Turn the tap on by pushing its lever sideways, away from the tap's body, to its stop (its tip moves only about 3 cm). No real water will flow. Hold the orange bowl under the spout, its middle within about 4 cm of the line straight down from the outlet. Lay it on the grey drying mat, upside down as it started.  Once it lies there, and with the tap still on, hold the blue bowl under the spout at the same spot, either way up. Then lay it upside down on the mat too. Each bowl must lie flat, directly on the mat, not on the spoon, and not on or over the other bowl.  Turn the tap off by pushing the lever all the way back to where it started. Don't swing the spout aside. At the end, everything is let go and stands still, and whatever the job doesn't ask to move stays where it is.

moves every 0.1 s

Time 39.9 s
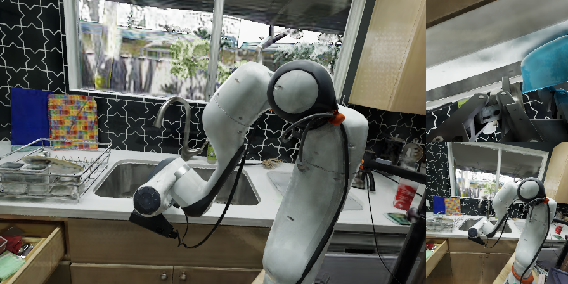C516 R468619452498549587405473514038e545502366

hold
hold
hold
hold
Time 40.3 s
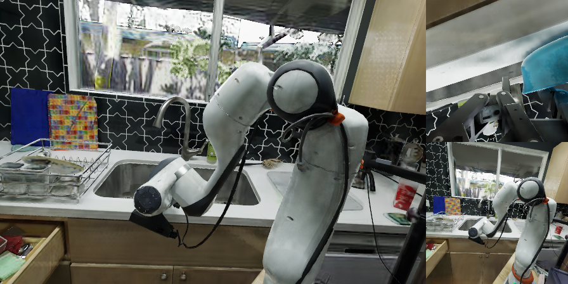C516 R467619452498550587405472514038e545502366

hold
hold
hold
hold
hold
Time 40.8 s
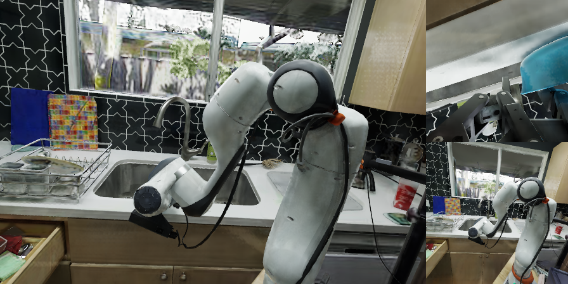C516 R467619452498550587405472513038e545502366

R501499500500500500462
R501499500500500500462
R500499500500500500465
R500499500500500500475
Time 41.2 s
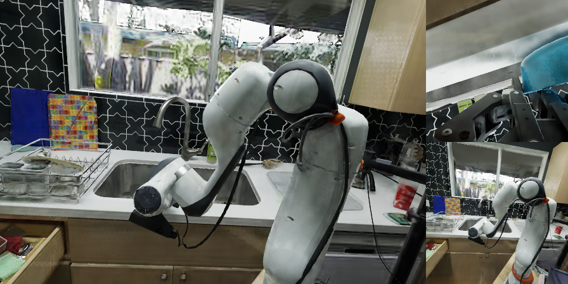C516 R467619452498550587405472513011e545502366

R500499500500500500484
R500500500500500500493
R501500500500500500493
R501500500500500500493
R501500500
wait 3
R500478504
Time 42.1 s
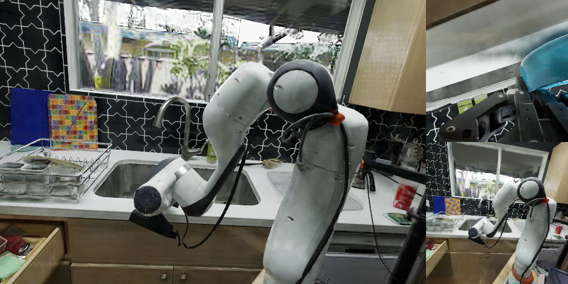C516 R467619452498550587405472513007e546502366

R499456509
R497451522
R496454530
R496465536
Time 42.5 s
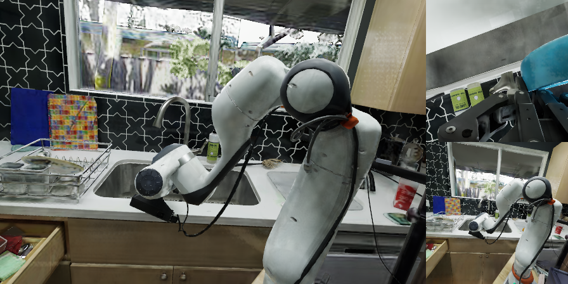C516 R466606458496547588405471512007e551501364

R495480541
R492491545497501499493
R488497548498501498493
R485501551
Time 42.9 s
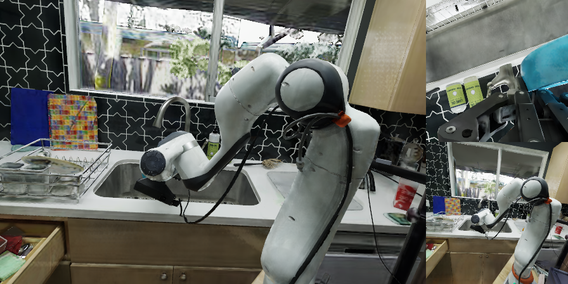C516 R465600470497548588405471513007e550501366

R482503553
R481503554
R481503555
R481502556
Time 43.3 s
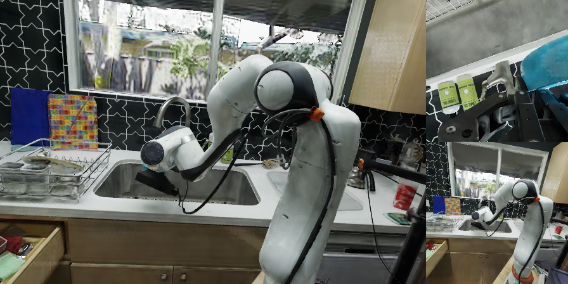C516 R462599484498548587405471514007e544503372

R481502555
R481501556
R480502556
R480502555
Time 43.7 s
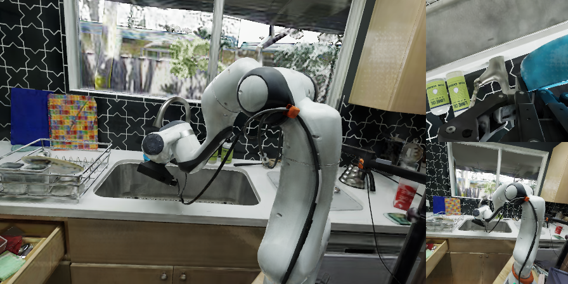C516 R459597498498548588405472514007e537506379

R480503555
R480503555
R481504552
R484506541
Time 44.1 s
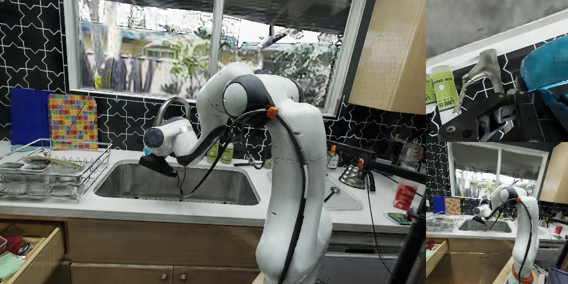C516 R456595513498547588405472513007e532510386

R485507535497500500493
R486507530497500500493
R487506527497500500493
R489506525497500501493
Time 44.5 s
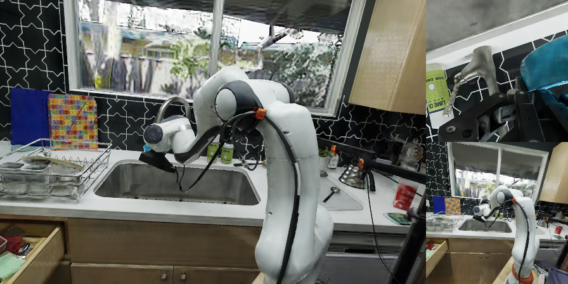C516 R453594520498547588405473512007e528513391

R490507522497500501493
R491508519497500501493
R492508516
R492509515
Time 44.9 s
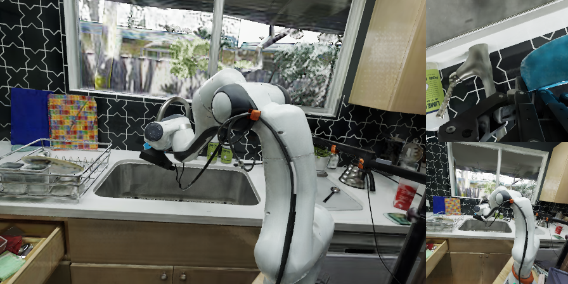C516 R452594524498547588405472512007e527515393

R493508514
R493508514
R494509511
R495509509
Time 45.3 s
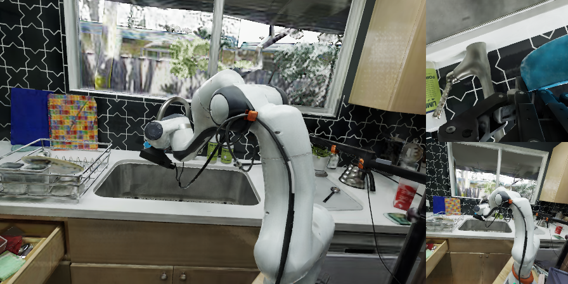C516 R451594527498547588405473512007e526516395

R495509506497500500493
R495509505497500500493
R496509504497500501493
R496509504497500501493
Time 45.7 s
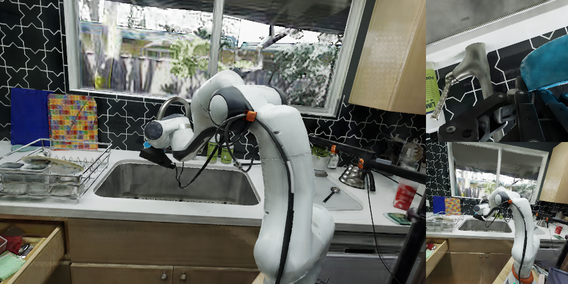C516 R451594528498548588405473512007e526516396

R497508504
R497506503
R498503501
R498501500
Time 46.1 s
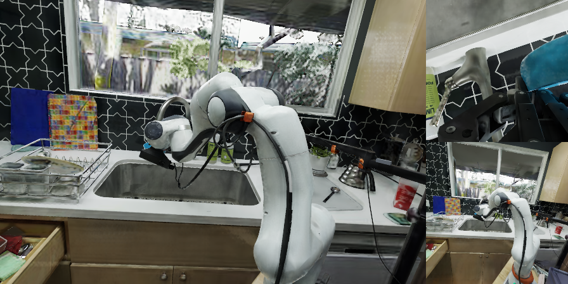C516 R450596529497549587405473513007e525518397

R499499499
R500499498
R501499498
R501499498
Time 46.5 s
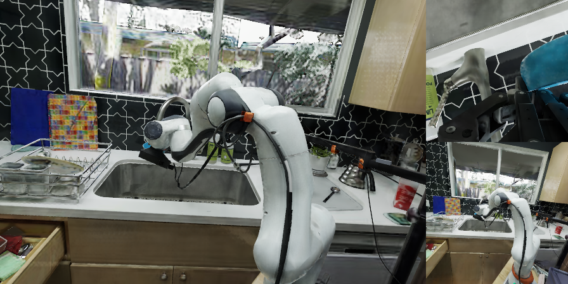C516 R450596529497550587405472513007e525518397

R501499499
R502499499
R502499499
R502499499
R501499498
R501499498
R501499498
R501499499
R502499499
R502499499
R502499499
R502499499
R502500499
R502501499
R502501499
R502501499
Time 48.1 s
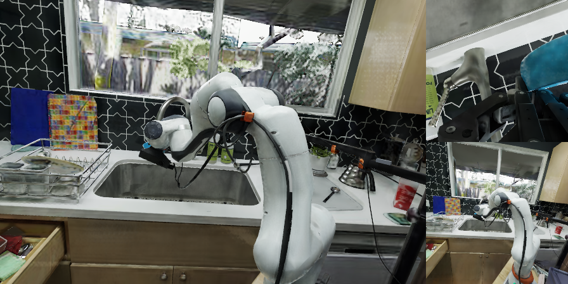C516 R450596529497550587405472513007e525518397

R511500498498500491493
R520500497497499483493
R528499496496499477493
R532499494495498475493
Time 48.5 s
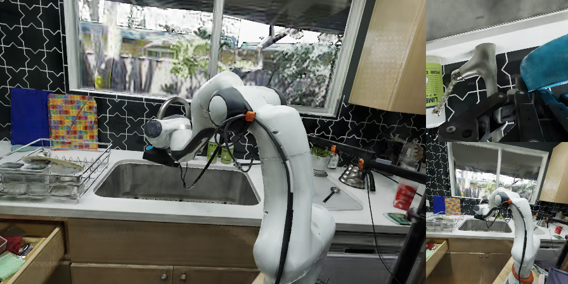C516 R455596529504551586401488512007e526517396

R533499493494498474493
R533499492494498473493
R533499493494498473493
R532500493494498473493
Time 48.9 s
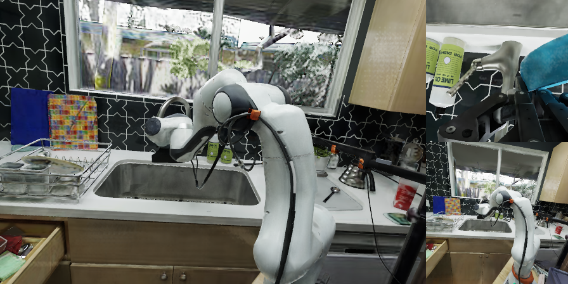C516 R466595528517552583402517509007e528515394

R532500493494498473493
R532500493494498473493
R531499493494498473493
R531498493494498473493
